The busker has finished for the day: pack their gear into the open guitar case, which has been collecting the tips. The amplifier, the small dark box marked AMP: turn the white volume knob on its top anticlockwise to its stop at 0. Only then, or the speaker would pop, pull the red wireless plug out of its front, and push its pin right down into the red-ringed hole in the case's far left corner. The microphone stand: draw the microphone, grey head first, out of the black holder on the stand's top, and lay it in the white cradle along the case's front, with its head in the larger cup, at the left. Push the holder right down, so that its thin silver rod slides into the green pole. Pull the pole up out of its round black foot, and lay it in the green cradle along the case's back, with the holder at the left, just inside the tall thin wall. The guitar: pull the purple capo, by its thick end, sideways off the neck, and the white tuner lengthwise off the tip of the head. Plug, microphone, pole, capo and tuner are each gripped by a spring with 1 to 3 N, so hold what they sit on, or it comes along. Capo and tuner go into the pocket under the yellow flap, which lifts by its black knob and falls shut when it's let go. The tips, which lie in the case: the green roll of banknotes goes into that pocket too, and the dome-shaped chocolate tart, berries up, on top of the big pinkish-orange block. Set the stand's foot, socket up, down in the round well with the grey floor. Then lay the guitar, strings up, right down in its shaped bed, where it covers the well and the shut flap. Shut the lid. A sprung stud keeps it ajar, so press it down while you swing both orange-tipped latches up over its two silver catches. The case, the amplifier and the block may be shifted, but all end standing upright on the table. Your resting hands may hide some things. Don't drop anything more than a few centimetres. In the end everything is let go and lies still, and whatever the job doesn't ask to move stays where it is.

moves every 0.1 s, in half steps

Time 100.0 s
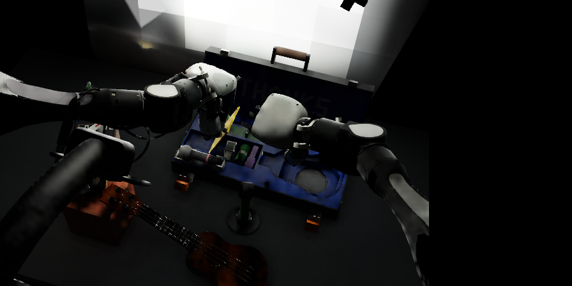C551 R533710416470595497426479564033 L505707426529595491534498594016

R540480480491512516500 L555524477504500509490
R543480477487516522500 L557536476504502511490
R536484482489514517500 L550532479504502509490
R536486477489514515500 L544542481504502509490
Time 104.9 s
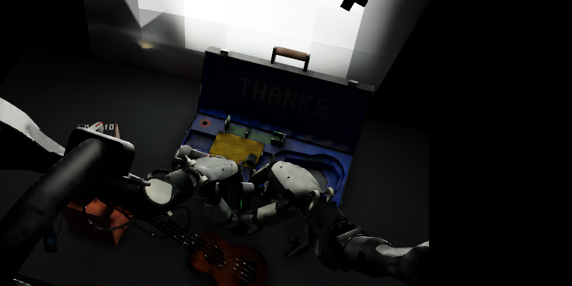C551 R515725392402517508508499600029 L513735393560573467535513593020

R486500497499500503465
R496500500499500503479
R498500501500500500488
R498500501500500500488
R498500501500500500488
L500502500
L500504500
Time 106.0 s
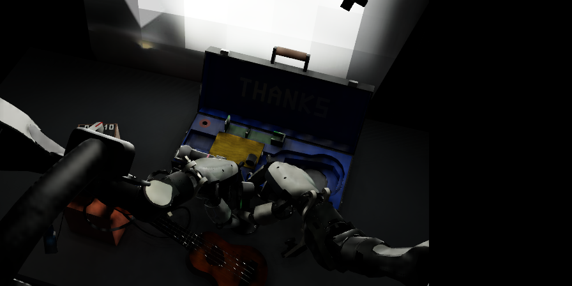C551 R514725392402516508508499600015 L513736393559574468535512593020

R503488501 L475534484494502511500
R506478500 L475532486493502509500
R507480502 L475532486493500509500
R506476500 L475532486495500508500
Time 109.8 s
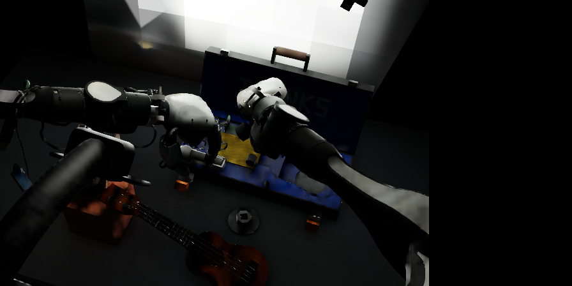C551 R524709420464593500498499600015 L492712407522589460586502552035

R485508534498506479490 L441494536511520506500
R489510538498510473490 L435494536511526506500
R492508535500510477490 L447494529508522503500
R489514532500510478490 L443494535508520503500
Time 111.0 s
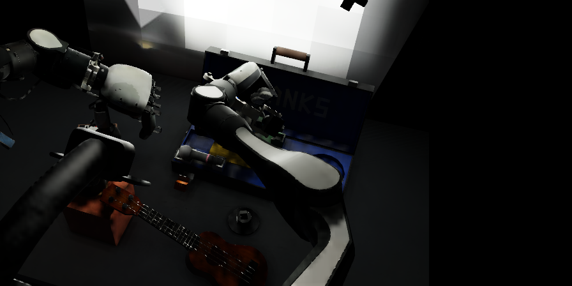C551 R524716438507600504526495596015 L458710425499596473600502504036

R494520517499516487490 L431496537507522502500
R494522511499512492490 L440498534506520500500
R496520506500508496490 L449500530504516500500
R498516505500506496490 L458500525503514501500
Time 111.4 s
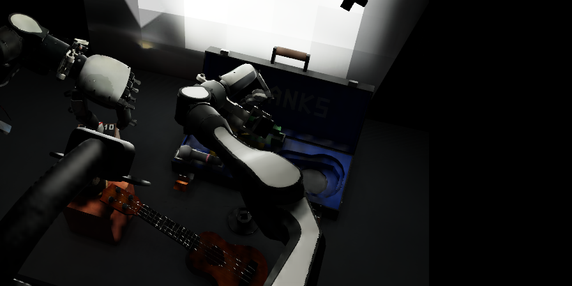C551 R523720440511599503533493594015 L446709431496598479600502491036

R497510503 L477500513502508499500
R498504501 L484506508500506500500
R496502500 L484510508501508502500
L483510511501506502500
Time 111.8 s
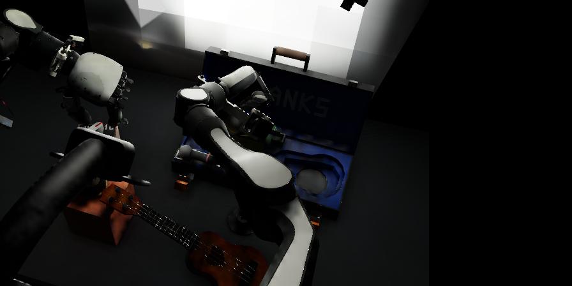C551 R523721440512599503534493594015 L443710433494598480599503486036

L486510508501506502500
L487508505
L489508504500504500500
L490508506500504500500
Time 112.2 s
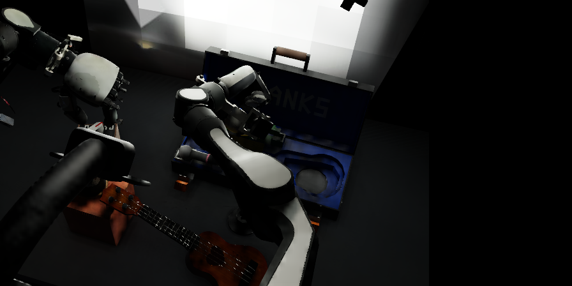C551 R523721440513599503534493594015 L440712435493598481598504483036

L490508506499504503500
L494504502
hold
hold
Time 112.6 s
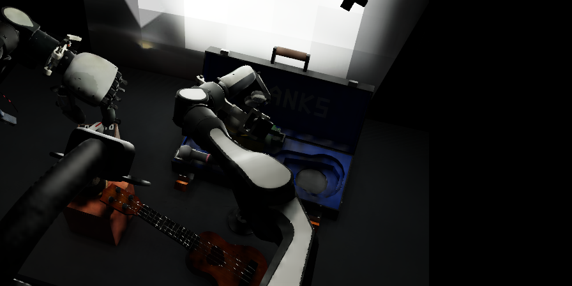C551 R523721440513599503534493594015 L439713436492598481598505482036

hold
hold
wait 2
R500508500 L499514498
R501516502 L499526498
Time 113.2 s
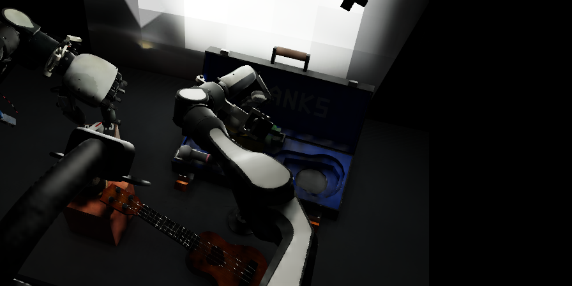C551 R523722440513599503534493594015 L439714436492598482598504482036

R498514501 L499526496
R498514501 L499522496
R498512501 L499520498
R499510503 L498520501
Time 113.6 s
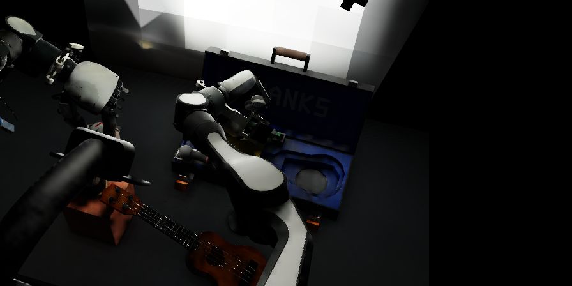C551 R523724440513599503534493594015 L439718435492598481598505481036

R499510503 L497518499
R498512501 L499512498
R498516501 L499504498
R498522501
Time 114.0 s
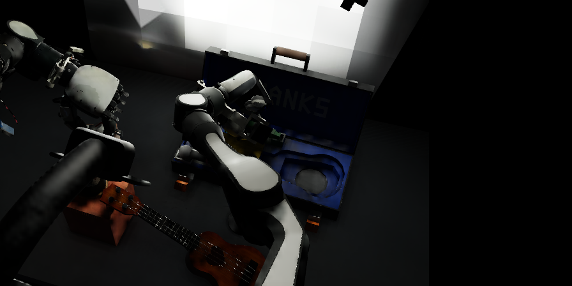C551 R524725441514599503535492593015 L438720435491598481598505481036

R498520501
R496512500
R494506500
R496506500
R496506501
R496506501
R496506500
R496506501
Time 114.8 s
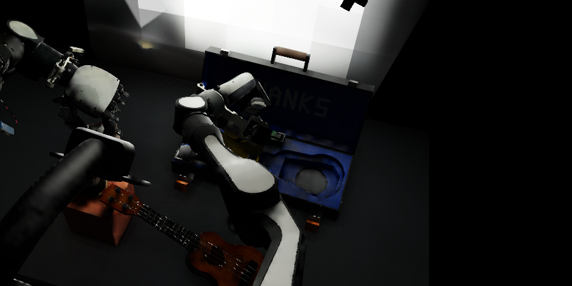C551 R524726441514599503534492594015 L439720435491598481598505481036

R496508501499498503515 L500500500500500500480
R496510500499498503515 L500500500500500500480
R500510504499498503512 L500500500494488500487
R502510506499500503507 L500500500490476502500
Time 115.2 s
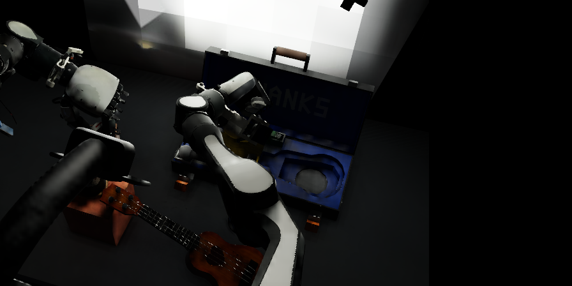C551 R524727441515599503534493594020 L439720434492597478599505486020

R501508508499500503506 L501500502488470502500
R497506510500500504505 L498500501486468503500
R497490499 L498500501485468501500
R498474490 L498500501487468501500
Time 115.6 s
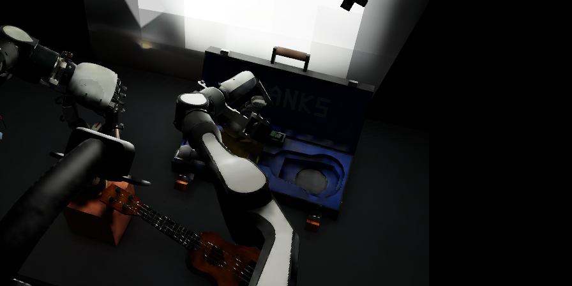C551 R524726442514599502535494594022 L439720435496595468600506505020

R497450480502496506528 L496498501487468501500
R499432475501494508528 L496498501487468499500
R494436457502488516522 L496498501491476499487
R496450439502486521514 L496500501498482501487
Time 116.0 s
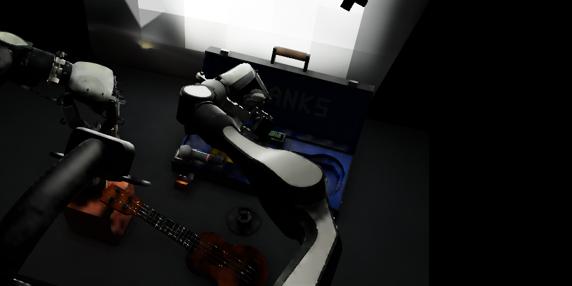C551 R520716436503600504529496596042 L439720435504592460597507525016

R498466428502486521509 L496500500501486502492
R496476424501486519507 L493504498501480502493
R496480422500484517505 L491510499501476504493
R495482420500484517505 L489514498501474508490
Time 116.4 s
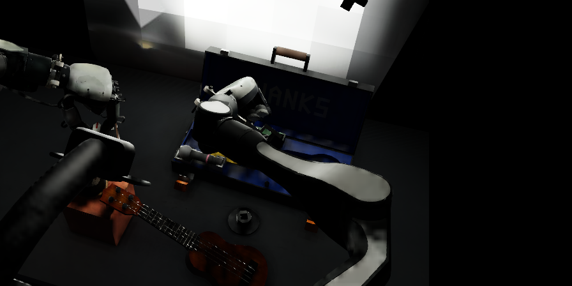C551 R517714422488599503519499598045 L439720434510591461592506538016

R500486444501490513505 L489512500501480508490
R501500446502492510500 L491510499502482506490
R500514438502490512500 L492510497502478506490
R496524422501486513500 L492510497500474506490
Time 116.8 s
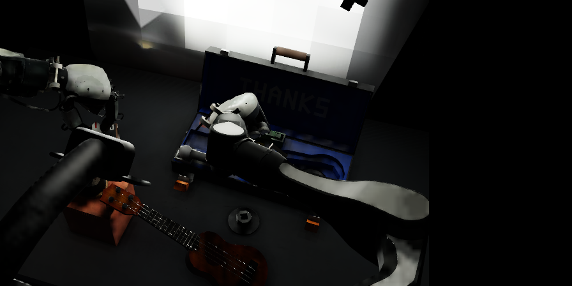C551 R515715411477597504512499599046 L439720435515592463585506552016

R504516443498490507500 L493510498500482504490
R506518448500492506500 L493510498500482504490
R503526447502492510500 L492510497500480506490
R504534438499492509500 L492510497500478506490
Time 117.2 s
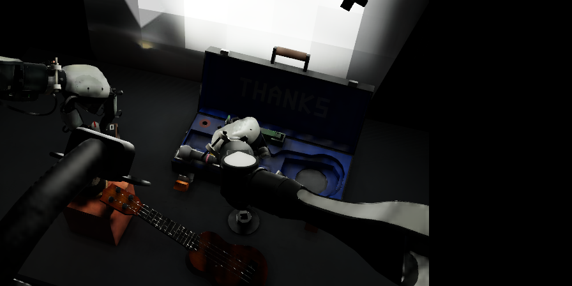C551 R514720401469595502506499600046 L439720435520592466578507563016

R508530448498494505500 L494510496500482504490
R508522465501496502500 L494510496500482504490
R506520476501496502500 L494510496500484504490
R506520483 L495510493498486505490
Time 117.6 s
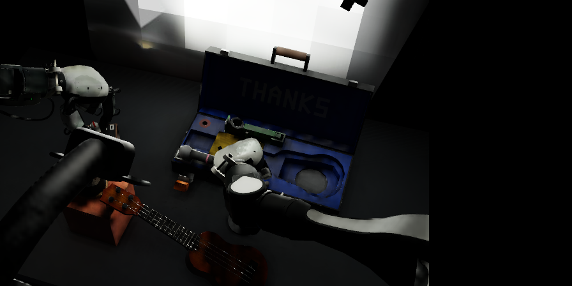C551 R514725394465594501502500600046 L439720435524592468570506571016

R505516485501498502500 L495510493498488505490
R506512489 L496510495500490504490
R507510491 L494510496500492504490
R508510493500500500500 L494510496497492503490
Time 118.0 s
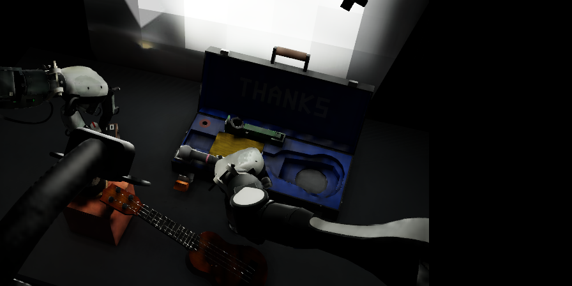C551 R514728392464593500501500600046 L439720435526592470565506575016

R504508494 L496510495497494503490
R507502497 L495510493498480505490
R506498500 L496510491498466505490
R505496502 L500510483494458502490
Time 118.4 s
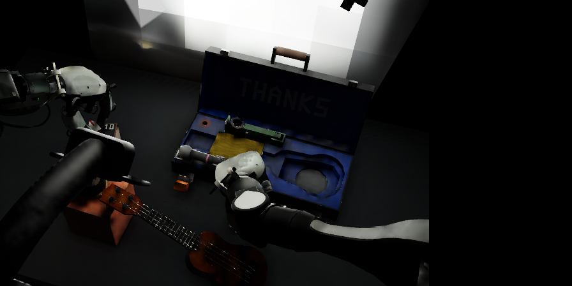C551 R514729391463593499501501600046 L438720436528593477553505585016

R505496502 L504510477489456500490
R506496504 L505510479489468498490
R506496504 L503510480489480498490
R503498503 L503508480489492498490
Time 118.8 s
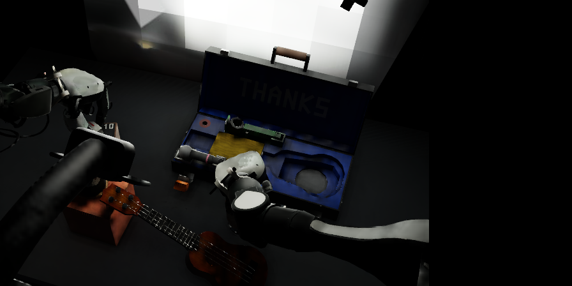C551 R514729391463593500501501600046 L438720436533593481538505592016

R503498503 L500510483492500501490
L501510485494502502490
L499510487494502502490
L499510487494502502490
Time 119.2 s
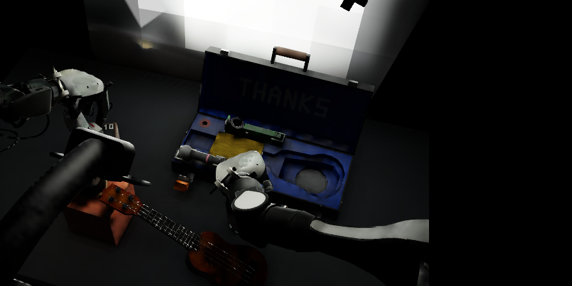C551 R514729391463593500501500600046 L438720436534592480538506592016

L498510488
L498508490
L498508490
L499508492
R500516500 L500494500498500501490
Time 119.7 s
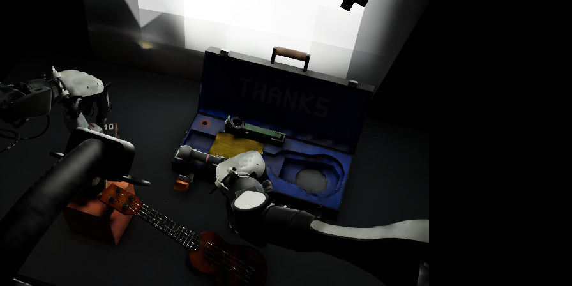C551 R514729391463593500501500600046 L438720435534592479538507592016

R499530503 L503482507500500500490
R500540500 L503472507
R499542498 L502464512
R499526498 L513468529505504496490
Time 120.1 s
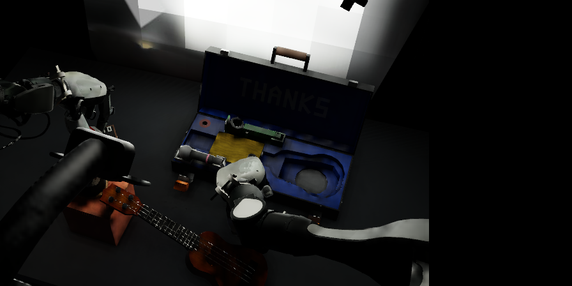C551 R515735392463593501501499600046 L439719432530591473540514590016

R499514498 L526472550508508493490
R499506498500498500460 L527476565515510494490
R499506496500498500460 L528478560518510495490
R500504496498500501473 L526478550513512495490
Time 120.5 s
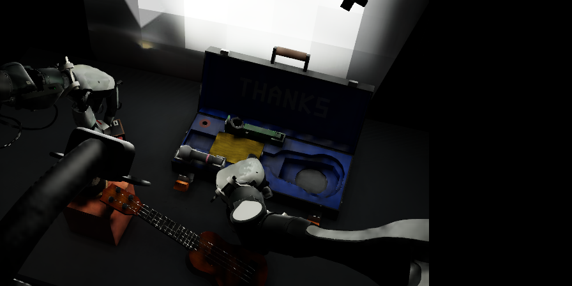C551 R515735392463593501500499600027 L443719437529591471544514589016

R499504498498500501483 L527478543510510494490
R504472499498500501483 L524480540513514495490
R506442500500500500483 L525480537510516494490
R506442504 L522480528508514493490
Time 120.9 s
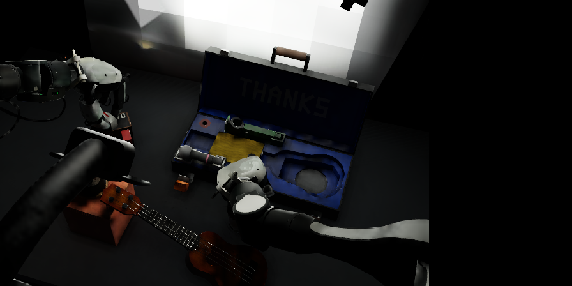C551 R515733390463593498501502600027 L445719442529592472547512588016

R523442521506490500490 L524482529507514495490
R539446523506480500490 L534482532502512493490
R542452527506482500490 L530482529505514496490
R556462534507482497490 L534486532505512496490
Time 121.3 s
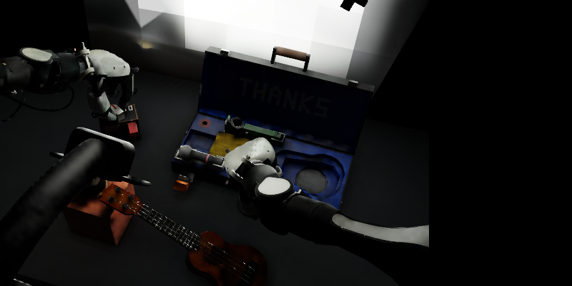C551 R520723394464593496488499599027 L449719448527593473552510585016

R563472540509478496490 L541486534500508494490
R564474544509476496490 L540486536500506496490
R571478545509478495490 L542488535501506497490
R571480550509476495490 L542488535500506496490
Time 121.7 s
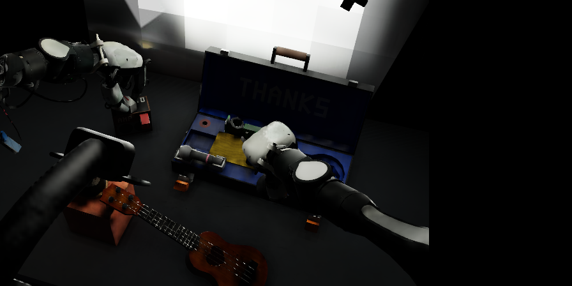C551 R530719402467594495470495595027 L456719455526593473552509585016

R567482547509476495490 L541488534500506496490
R564484550511476496490 L528492517498504494490
R561486553511476500490 L514496503496504495490
R558488550508478499490 L505498496496504495490
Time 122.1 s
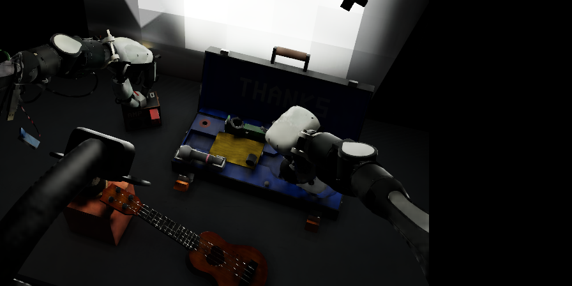C551 R542717410471596494454491588027 L460720458527593473554509584016

R554506539507478495490 L501500497
R548520529505480496490 L501498497
R537526518500484496490 L500498500
R528522513499488496490 L501498497
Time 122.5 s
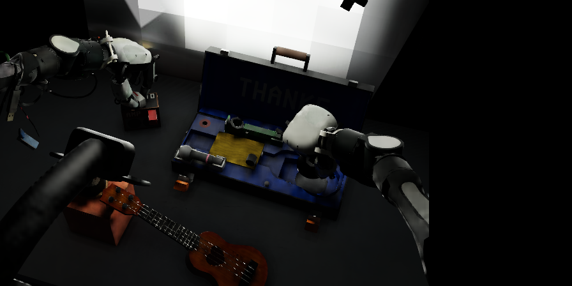C551 R550720415475597493443492582027 L459720458528592474553508585016

R513518510500494500490 L502500493
R504520505 L505500490497506499490
R498520501 L506502487496506501490
R498516501 L506502487496508501490
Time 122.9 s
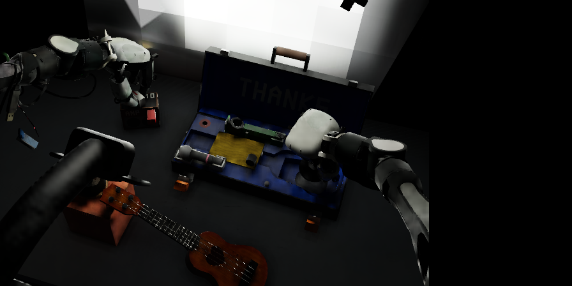C551 R552724415476597492441492580027 L459720459529592474551508586015

R500512500 L506504487498510501490
R501512502 L506506487498510501490
R498514501 L506506483496508501490
R501510502 L506508483496510501490
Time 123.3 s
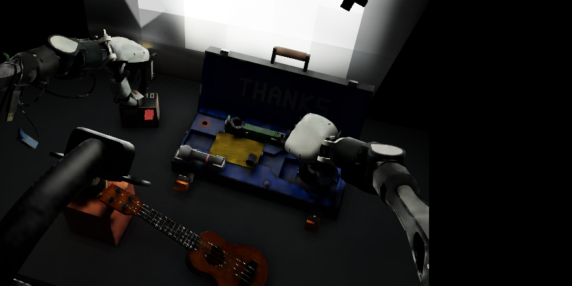C551 R552727415476597492441492580027 L458720460529592475551508586015

R498504501 L508508482496512501490
L508506482496510501490
R499496503 L508506482496510501490
R499496503 L508506482496510501490
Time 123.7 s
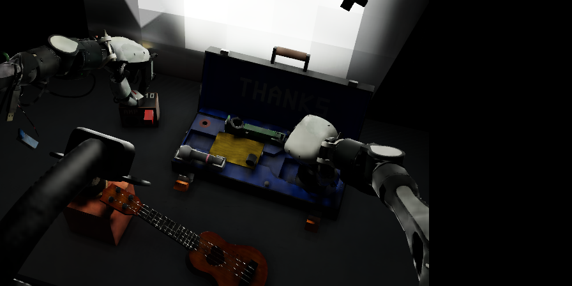C551 R551728415476597492441492580027 L458720460529592475551508586015

R499496503 L508506482496510501490
L508506482496510501490
L508506482496510501490
L508506482496510501490
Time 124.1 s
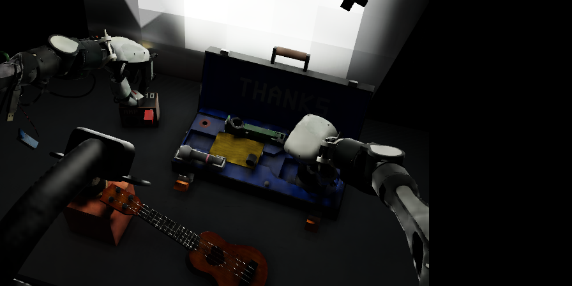C551 R551728415475597492441492580027 L458720460529592475550508586015

L508506482496510501490
L508506482496510501490
L508506482496510501490
R500512500 L508506482496510501490
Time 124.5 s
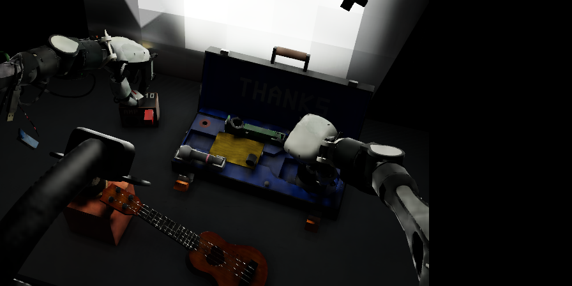C551 R551728416475597492441491580027 L458720460529593475550508586015

R503524501 L508506482496510501490
R504534499 L508506482496510501490
R501532497 L508506482496512501490
R501526497 L508508482496512501490
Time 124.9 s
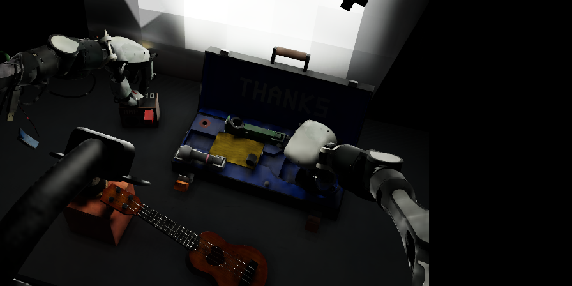C551 R552733416476597492441491580027 L458720460528593475551508586015

R499514498 L508506482496510500490
R500510494 L508506482496510500490
R500508489496500500490 L508506482496510500490
R498506484492500501490 L508506482496508500490
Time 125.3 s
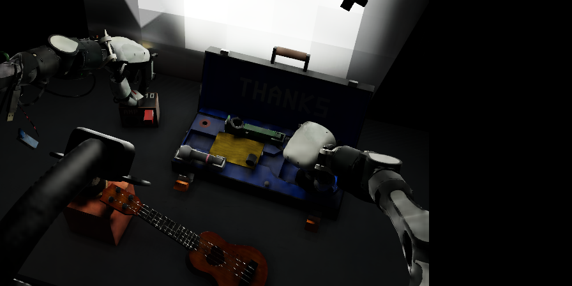C551 R551733415475596492441492580027 L458720460528593475551508586015

R499506487494500500490 L508506482496508500490
R501508497484500504490 L508506482496510501490
R503510503471500509490 L508506482496510501490
R503508507482498505490 L508506482496510501490
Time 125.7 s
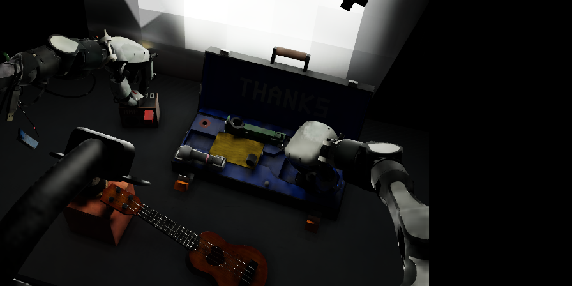C551 R552734415471594480442499581027 L458720460528593475551508586015

R500504506 L508506482496510501490
R500504500 L508506482496510501490
R497504499 L508506482496510501490
R497504499 L508506482496510500490
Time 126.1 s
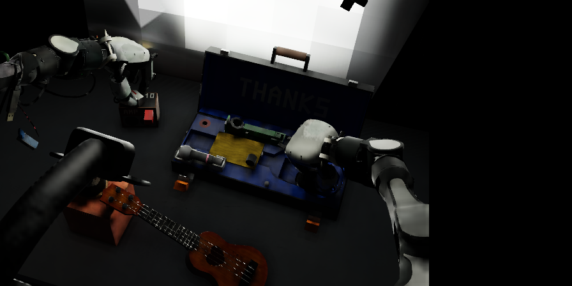C551 R552734415471593479441500581027 L458720460528593475551508586015

R497504499 L508506482496510500490
R497504499 L508506482496510500490
R497504499 L508506482496510501490
L508506482496510501490
